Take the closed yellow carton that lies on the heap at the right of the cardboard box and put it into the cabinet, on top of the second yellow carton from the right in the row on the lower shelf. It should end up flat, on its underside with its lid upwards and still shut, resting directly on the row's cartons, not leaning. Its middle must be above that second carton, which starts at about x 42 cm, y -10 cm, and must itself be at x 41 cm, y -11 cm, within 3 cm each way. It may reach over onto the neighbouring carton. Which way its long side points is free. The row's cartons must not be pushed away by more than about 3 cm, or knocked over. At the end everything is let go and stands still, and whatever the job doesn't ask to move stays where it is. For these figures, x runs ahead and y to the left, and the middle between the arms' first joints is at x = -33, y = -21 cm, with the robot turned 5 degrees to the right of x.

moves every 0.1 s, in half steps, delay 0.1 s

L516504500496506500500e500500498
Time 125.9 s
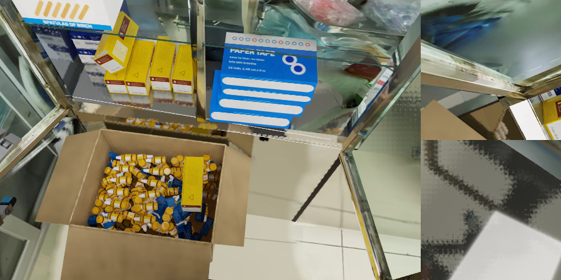C561 R622647291511537592497593463141e678626208 L379692329508563577504423563144e392703252

L558516500488522503500e501500494
L606528493481540508500e505498487
R500500500500500500505 L638536478475550513500e506498483
L651538458472554517500e508498479
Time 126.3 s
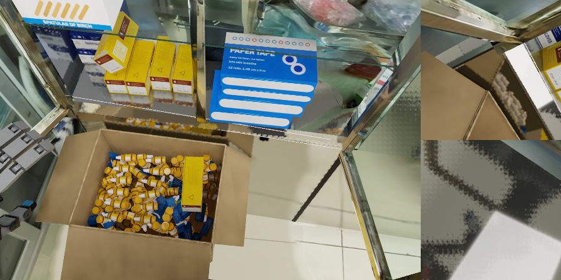C561 R622647291511537592497593463140e678626208 L397697328521573566522431569144e393703250

L645536441474556519500e504498478
L620532433480548518500e502498480
L588524441484536516500e502498484
L550514463491522509500e499498492
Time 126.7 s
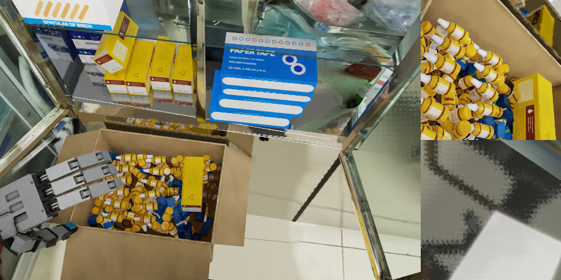C561 R622647291511537592497593463140e678626208 L425704315530586540557450565144e394703246

L517504486498508504500e500500498
hold
hold
hold
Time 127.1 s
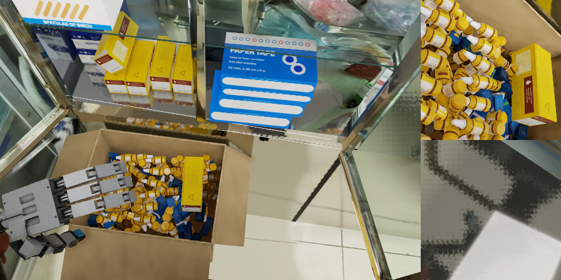C561 R622647291511537592497593463140e678626208 L430705312530588536562453562144e394702245

hold
L507502509496502498500e501500508
L525502532491502495500e505498530
L550500559485506495500e510496555
L574502577480512498500e510490579
L595502587478514502500e512482595
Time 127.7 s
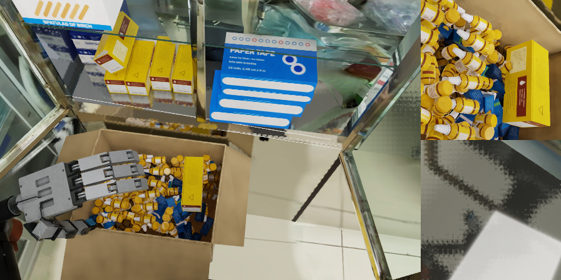C561 R622647291511537592497593463140e678626208 L438707322533591526564458565144e396701254

L609506581475518513500e513474603
L614514569478522522500e511464607
L608522557483522532500e509454606
L589530545488520539500e508448598
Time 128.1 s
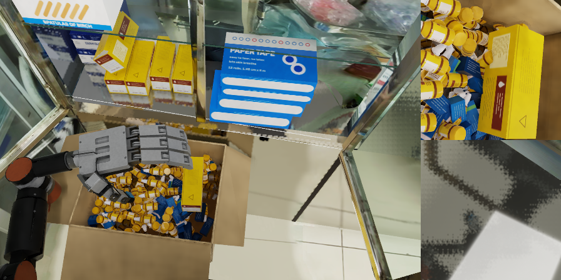C561 R622647291511537592497593463140e678626208 L462710338523597504577480561144e398695276

L562536536496516543500e507448584
L537534530502512542500e503452568
L517530524503508534500e501462550
L506518517502504520500e501476528
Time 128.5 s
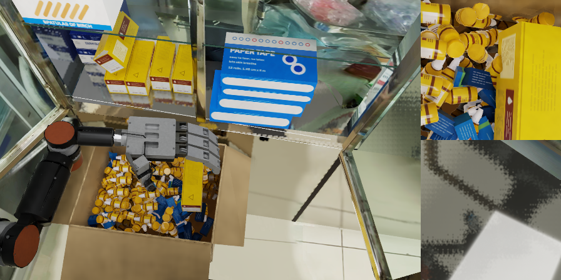C561 R622647291511537592497593463140e678626208 L474719345491600499585508553144e399685292

L501504508501500506500e501492510
hold
hold
hold
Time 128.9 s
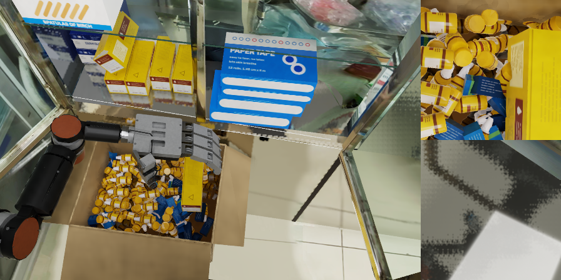C561 R622647291511537592497593463140e678626208 L474720347486599500584512552144e399682295

hold
L494508505
L487516507
L489512507
L492516505
L492522505
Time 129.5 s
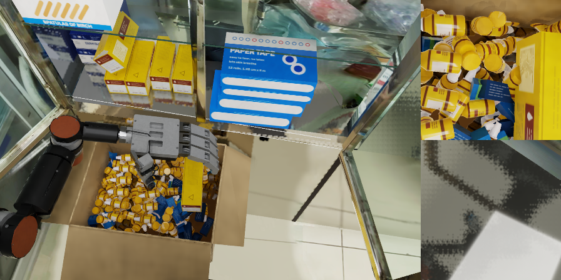C561 R622647291511537592497593463140e678626208 L472723348486599500584512552144e399682296

L494516503
L496516500
L498524500
L500518500
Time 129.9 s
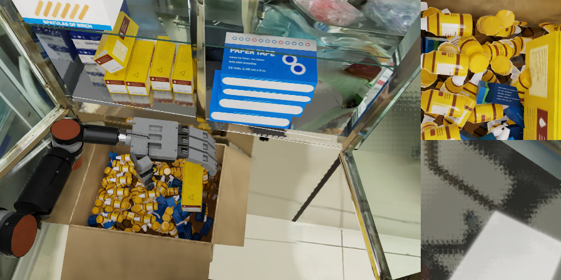C561 R622647291511537592497593463140e678626208 L471728349486599500584512552144e398682296

L502518500
L500522500
L500518500
L500516500
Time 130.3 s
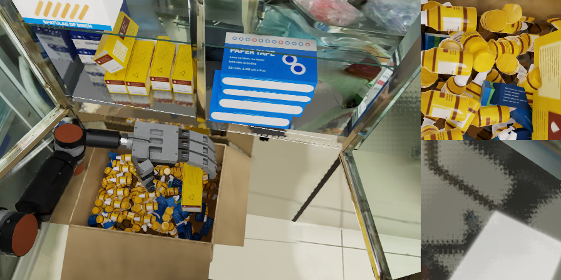C561 R622647291511537592497593463140e678626208 L471732349486599500584512552144e399682297

L500516500
L500514500
L500512500
L500512500
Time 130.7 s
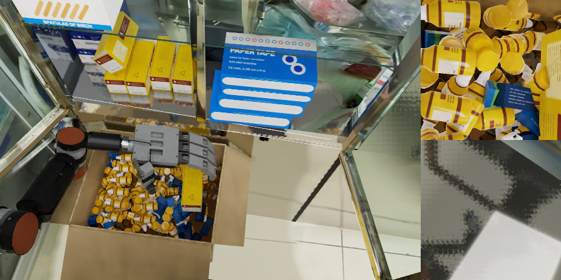C561 R622647291511537592497593463140e678626208 L471736349486599500584512552144e399681297

L502510500
L502510500
L500510500e495492509
L500508502e493492509
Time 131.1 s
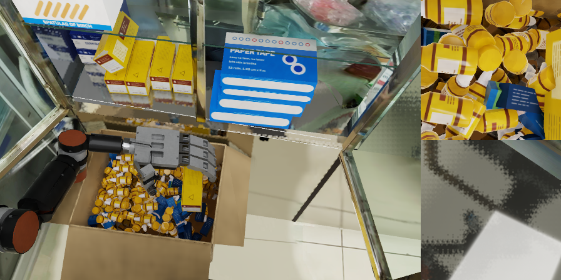C561 R622647291511537592497593463140e678626208 L471738349486599500584512552144e400681298

L498508500
L500504500
L500504500
L500506500
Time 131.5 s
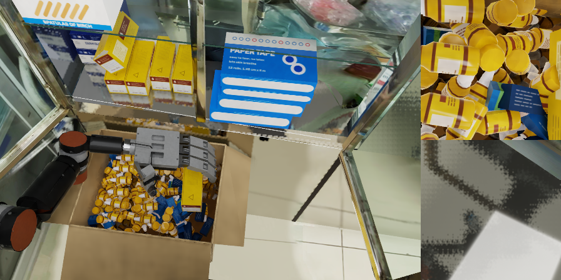C561 R622647291511537592497593463140e678626208 L471740349486599500584512552144e399680299

L500506500
L500504500
L500504500
L500504500
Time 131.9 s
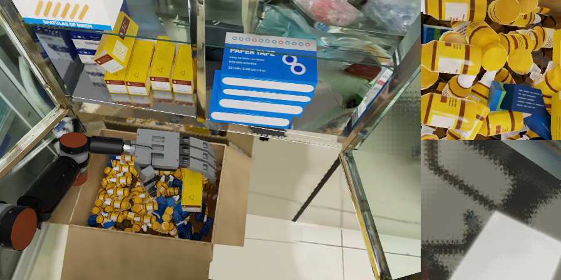C561 R622647291511537592497593463140e678626208 L471741348486599500584512552144e399679299

L500504500
L500504502
L502502502
L502502500
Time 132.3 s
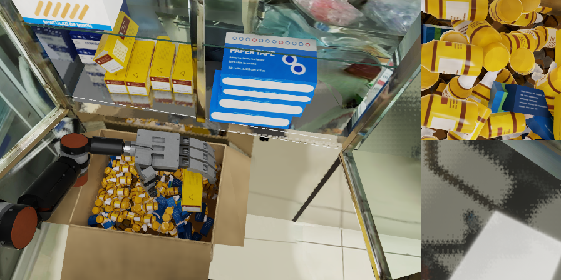C561 R622647291511537592497593463140e678626208 L471742349486599500584512552144e399679300

L500504500
L500504500
L500504500
hold
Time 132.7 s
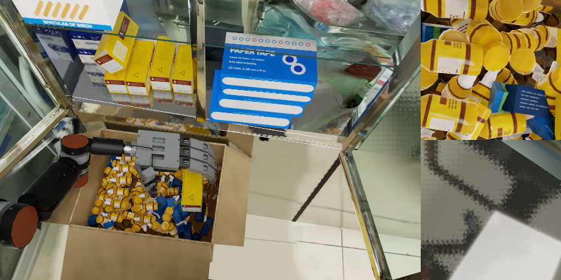C561 R622647291511537592497593463140e678626208 L471743349486599500584512552144e400679300

hold
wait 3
L512500501500498500485
L524500502500496500485
L522500500500496500500
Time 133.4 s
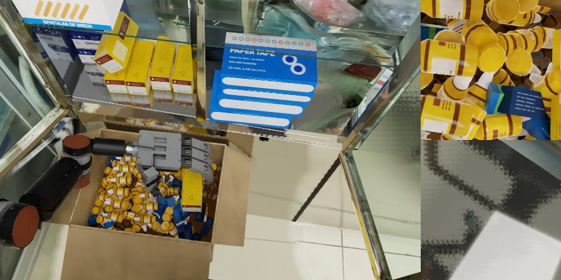C561 R622647291511537592497593463140e678626208 L473743349486599500584512553125e401678300

L522500500500494500483
L526502499500494500483
L524502498500494500500
L524500498500494500467
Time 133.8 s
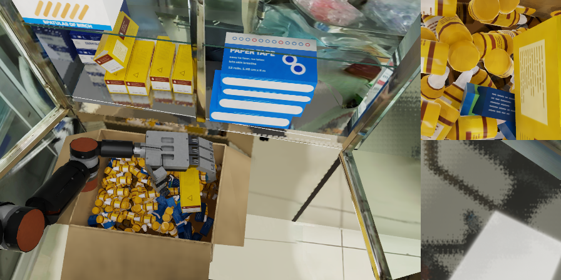C561 R622647291511537592497593463140e678626208 L478743349486599499581512557106e404679298

L526500497500494500466
L522500500500494500507
L512500499500498500470
L502500498500500500469
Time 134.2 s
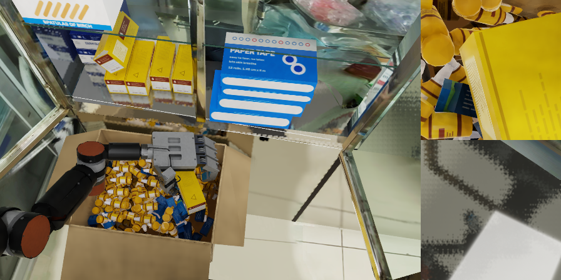C561 R622647291511537592497593463140e678626208 L483743349486599499578512561060e406680296

hold
hold
hold
hold
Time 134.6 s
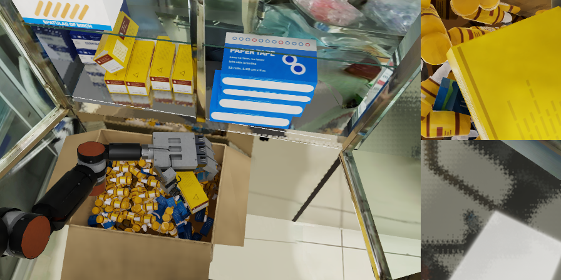C561 R622647291511537592497593463140e678626208 L483743349486599499578512561044e406681295

hold
L498476496
L497452492
L491430491502496498500
L485412488500492498500e451532475
L481412488502486498500e445530477
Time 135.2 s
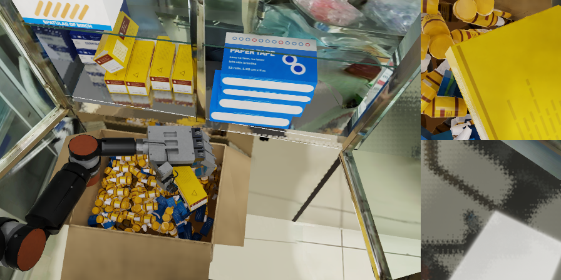C561 R622647291511537592497593463140e678626208 L482730347487599497577512563044e401685290

L475412491502482498500
L472418497500474496500
L469420509502468496500
L467424530504470496500
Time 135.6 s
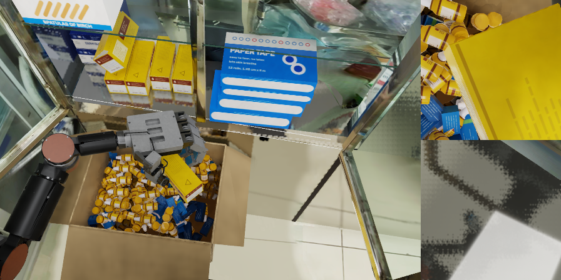C561 R622647291511537592497593463140e678626208 L476710346491599494564511576044e392691286

L469424549504470496500
L472428559502472496500
L475430567504474498500
L477432569504474498500
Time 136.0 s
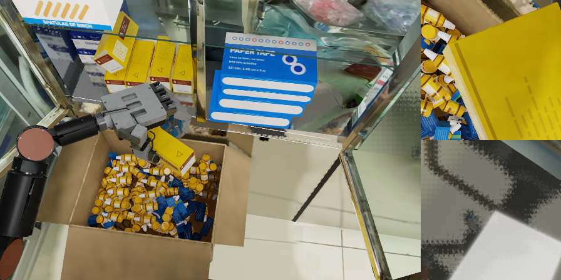C561 R622647291511537592497593463140e678626208 L470694357495600493546508589044e390690288

L477432571506474495500
L480442562504478498500
L483452554502484498500
L493474529502492498500
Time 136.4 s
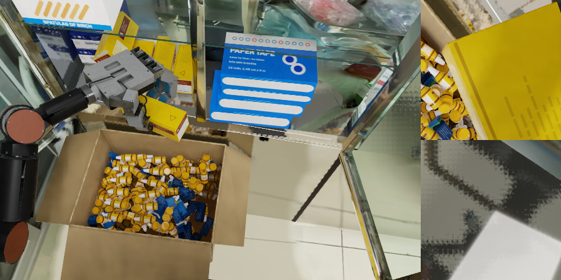C561 R622647291511537592497593463140e678626208 L465680371499600495529506595044e393685294

L498494504
hold
hold
hold
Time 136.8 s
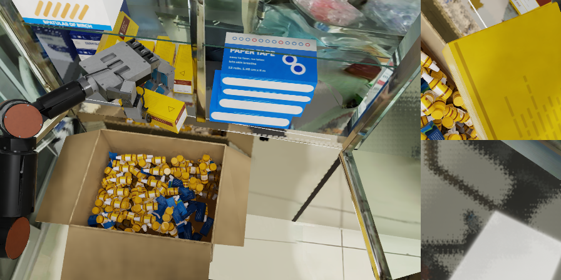C561 R622647291511537592497593463140e678626208 L464678373499600495527505596044e394684296

L503498512500498500500e502496504
L512494539502492498500e507486513
L519490570505486493500e514478523
L521492590505482493500e519468528
L522494596506480497500e520460534
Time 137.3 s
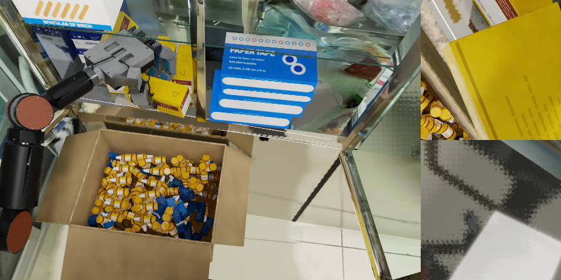C561 R622647291511537592497593463140e678626208 L467677385503600498519502598044e396680299

L520496592508480499500e519458532
L514498579506482501500e519462526
L508502557504486504500e516468520
L505498534504492502500e507482511
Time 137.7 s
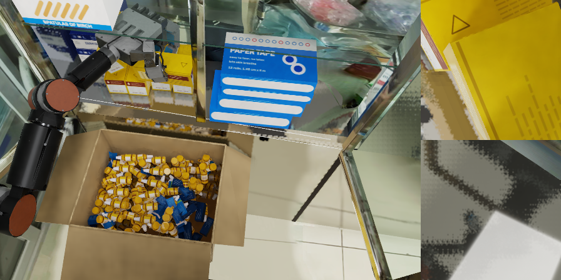C561 R622647291511537592497593463140e678626208 L470677404503600503504497600044e400672305

L503498512e502494504
hold
hold
hold
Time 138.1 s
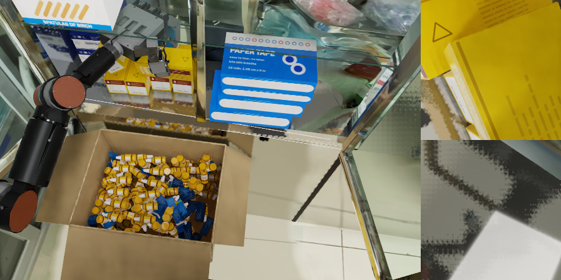C561 R622647291511537592497593463140e678626208 L471677407502600504502496600044e401670306

hold
L500502500
L500504500
L500506500
L500506500
L500506500
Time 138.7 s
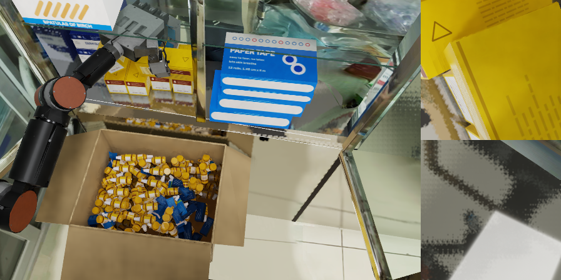C561 R622647291511537592497593463140e678626208 L471678407502600504502496600044e401670306

L500506500
hold
L500504498
L500504500e486500503
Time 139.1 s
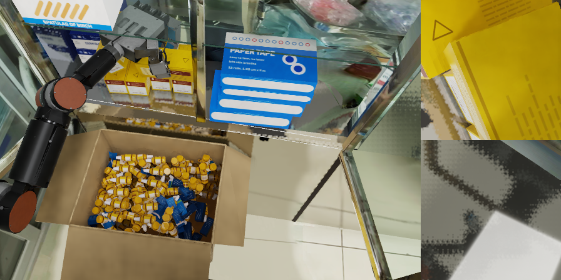C561 R622647291511537592497593463140e678626208 L471679407502600504502496600044e401670306

L500506500e484498506
L498506500
L498506500
L500500500
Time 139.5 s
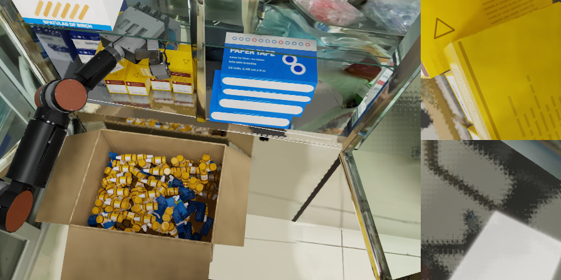C561 R622647291511537592497593463140e678626208 L471679407502600504502496600044e399670307

L500500500
hold
hold
L500500500500500500537
